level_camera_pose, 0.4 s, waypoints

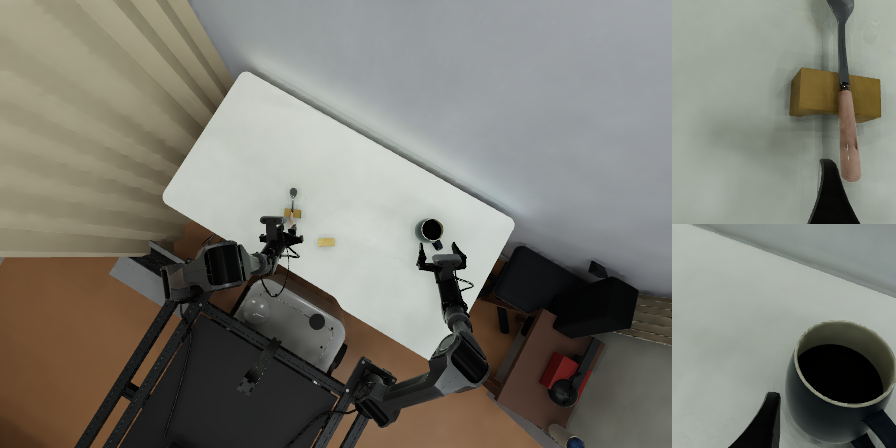R 334 1069 30, -1 51 86, 100 -1 2, 100. L -161 1121 95, 20 81 55, 98 -21 -4, 38. Camera 1189, 0 100 10, 100 0 0
R584767257499551586600499502100 L460780274520581555598479496038

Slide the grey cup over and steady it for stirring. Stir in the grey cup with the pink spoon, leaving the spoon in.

R583775266491552585599501511100 L461785276520581555597478496038
